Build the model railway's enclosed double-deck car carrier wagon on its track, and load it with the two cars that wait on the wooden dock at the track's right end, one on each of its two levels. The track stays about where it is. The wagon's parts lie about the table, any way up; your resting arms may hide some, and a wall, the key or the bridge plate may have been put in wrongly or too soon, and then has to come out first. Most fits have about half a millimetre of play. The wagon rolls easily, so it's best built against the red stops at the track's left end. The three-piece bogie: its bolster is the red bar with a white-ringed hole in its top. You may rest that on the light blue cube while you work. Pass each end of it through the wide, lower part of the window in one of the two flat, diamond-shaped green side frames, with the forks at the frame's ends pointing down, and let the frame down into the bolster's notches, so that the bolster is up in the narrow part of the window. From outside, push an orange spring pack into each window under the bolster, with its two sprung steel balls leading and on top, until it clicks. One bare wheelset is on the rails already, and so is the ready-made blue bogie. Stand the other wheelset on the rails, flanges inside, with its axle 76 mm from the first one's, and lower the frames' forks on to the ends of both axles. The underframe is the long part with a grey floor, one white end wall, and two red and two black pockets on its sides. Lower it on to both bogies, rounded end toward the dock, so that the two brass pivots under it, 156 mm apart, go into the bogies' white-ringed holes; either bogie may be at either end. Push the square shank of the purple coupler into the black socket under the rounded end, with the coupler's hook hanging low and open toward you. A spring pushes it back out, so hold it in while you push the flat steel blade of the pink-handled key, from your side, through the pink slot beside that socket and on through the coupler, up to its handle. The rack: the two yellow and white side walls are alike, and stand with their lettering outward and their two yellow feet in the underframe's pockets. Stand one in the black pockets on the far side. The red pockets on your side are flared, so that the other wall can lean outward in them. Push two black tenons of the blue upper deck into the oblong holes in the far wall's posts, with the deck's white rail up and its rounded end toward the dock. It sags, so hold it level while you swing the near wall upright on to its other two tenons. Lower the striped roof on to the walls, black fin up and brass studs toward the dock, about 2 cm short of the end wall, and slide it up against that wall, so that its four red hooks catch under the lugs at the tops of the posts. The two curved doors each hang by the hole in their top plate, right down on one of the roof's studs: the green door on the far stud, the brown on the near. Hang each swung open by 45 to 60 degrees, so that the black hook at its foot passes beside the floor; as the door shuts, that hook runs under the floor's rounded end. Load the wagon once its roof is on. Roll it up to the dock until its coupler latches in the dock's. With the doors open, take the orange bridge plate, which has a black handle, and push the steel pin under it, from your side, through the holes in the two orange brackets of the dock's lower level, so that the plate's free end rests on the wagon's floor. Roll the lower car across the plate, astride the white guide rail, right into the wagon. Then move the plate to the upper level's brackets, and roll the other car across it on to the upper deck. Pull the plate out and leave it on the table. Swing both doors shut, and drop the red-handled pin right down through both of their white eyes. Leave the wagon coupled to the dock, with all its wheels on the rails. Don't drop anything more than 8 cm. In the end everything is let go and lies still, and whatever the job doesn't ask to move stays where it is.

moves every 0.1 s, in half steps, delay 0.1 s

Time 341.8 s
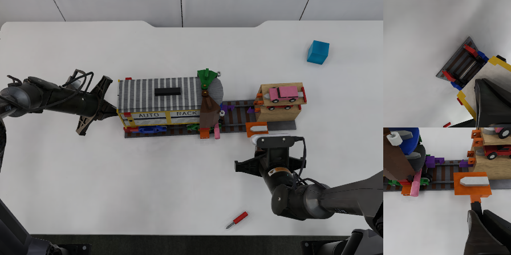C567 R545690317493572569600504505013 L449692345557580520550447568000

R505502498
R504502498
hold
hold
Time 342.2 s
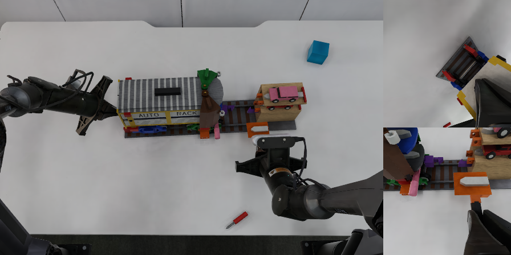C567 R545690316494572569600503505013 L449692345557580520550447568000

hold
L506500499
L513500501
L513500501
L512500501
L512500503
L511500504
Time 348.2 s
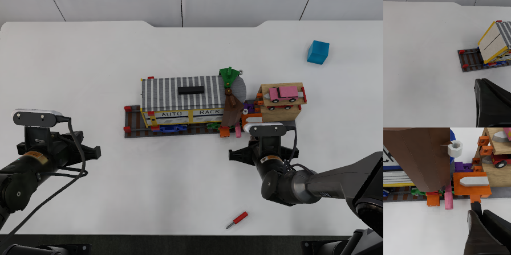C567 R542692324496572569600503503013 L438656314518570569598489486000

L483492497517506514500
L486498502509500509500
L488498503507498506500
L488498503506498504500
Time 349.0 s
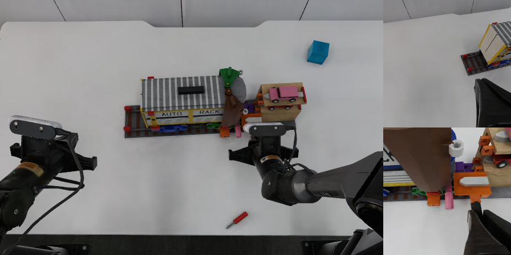C567 R542692324495572569600503503013 L436655313516565574598498481000

hold
hold
hold
R498502505
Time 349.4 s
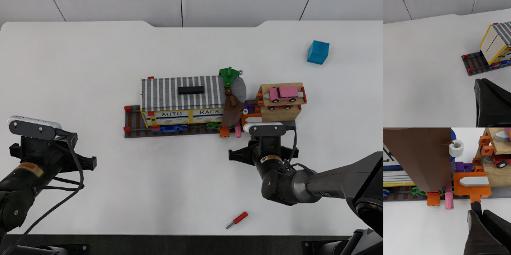C567 R542692324495572569600503503013 L436655313516565575598498481000

R497504512
R497504512
R500508511
R502512510
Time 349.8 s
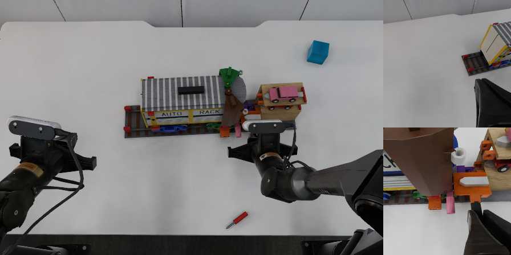C567 R542692326495571570600504504013 L436655313515565575598498481000

R503512507
R502510504
R500506500
R502506499
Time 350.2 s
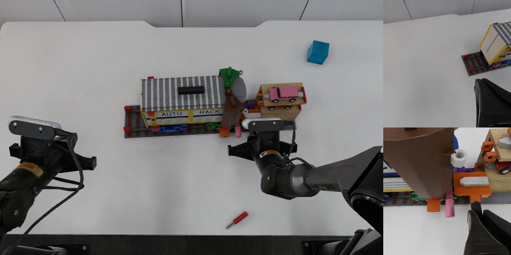C567 R542692327495572570600503504013 L436655313515565575598498481000

R502506499
R502506499
hold
hold
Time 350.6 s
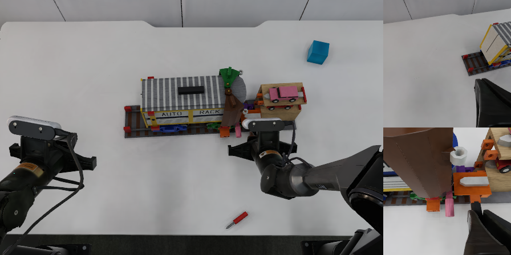C567 R542693327495572569600503504013 L436655313515565575598498481000

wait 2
R500500504
R501500508503502501490
R501500506
hold
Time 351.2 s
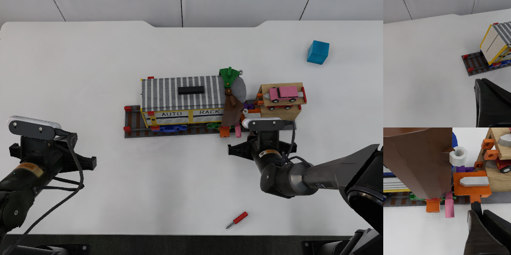C567 R542693327495572569600504503013 L436655313515565575598498481000

R502498504
R502498504
R502498504
hold
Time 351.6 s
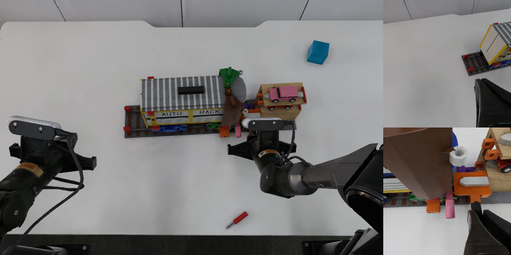C567 R542694327495572569600504503013 L436655313515565575598498481000

R501498508
R499498513
R499498512
R499498513
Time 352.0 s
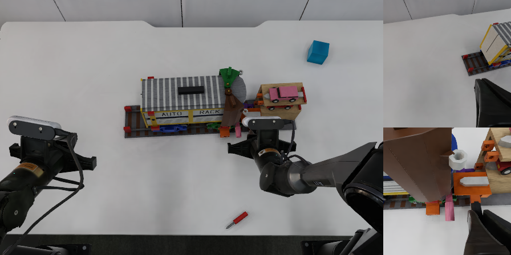C567 R542693329495572570600504503013 L436655313515565575598498481000

R499500513
R500500511
R500500511
R499500513
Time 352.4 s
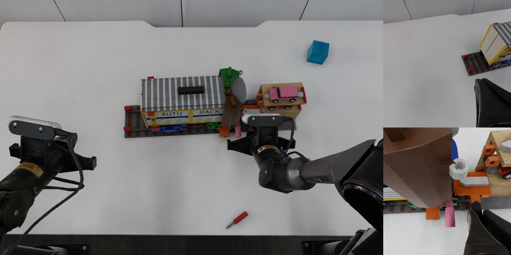C567 R542693331495571570600504502013 L436655313515565575598498481000

R500500511
R499500513
R500500515
R500500511
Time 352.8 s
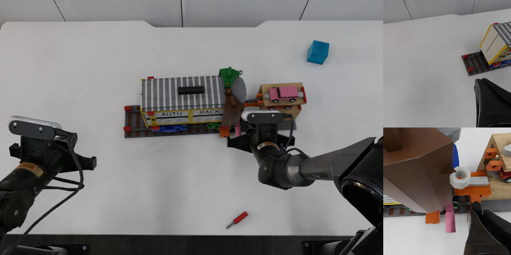C567 R542694333495571570600504502013 L436655313515565575598498481000

R500500511
R499500513
R499500512
R499500513
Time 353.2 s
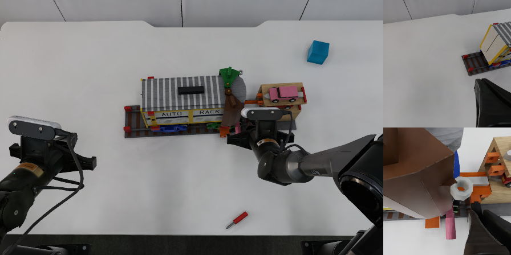C567 R542694335495571570600504502013 L436655313515565575598498481000

R498500516
R499500513
R500500509
R500500504
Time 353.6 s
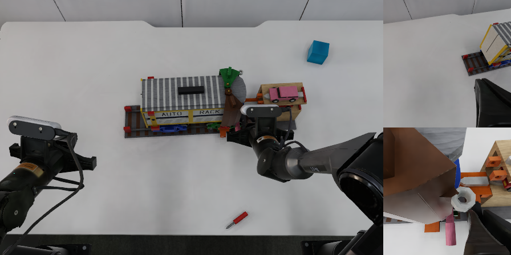C567 R542694336496571570600504503013 L436655313515565575598498481000

R500500504
R500500504
R500500504
R500500504
R500500504
R500500504
R499498498
R499496492
R499496494500500500521
R499498494500500500521
R500498496500500500516
R500498496
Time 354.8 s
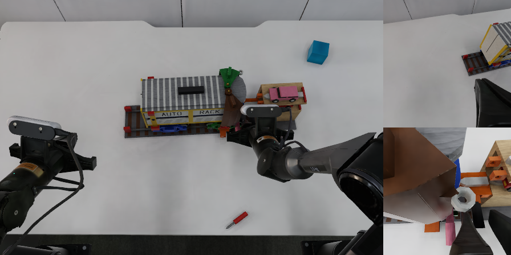C567 R542694336495571570600504503032 L436655313515565575598498481000

R502498495
R500498496
R500498496
R502488484
R501476473
R515468465501502502500
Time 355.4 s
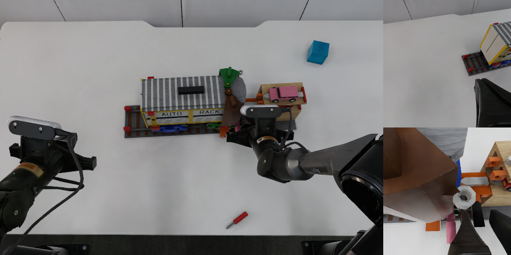C567 R541692335495571570600504503033 L436655313515565575598498481000

R527466462502504505500
R549468472505512517540
R563470483510518528540
R574474504516528546540
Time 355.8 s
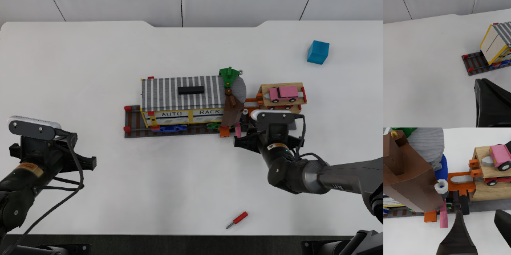C567 R547687330494569572600509499057 L436655313515565575598498481000

R580474522518534555532
R568472531518538566519
R558470533518538571506
R549468533515536574500
